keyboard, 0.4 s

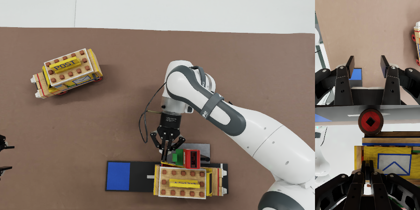R 42 764 -72, -16 25 -95, 99 0 -16, 9. L -400 587 -57, 0 100 0, 2 0 100, 52. Camera 878, 2 99 15, 100 -2 0

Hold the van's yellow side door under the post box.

R> d11 w14 e9 x9 L> x1
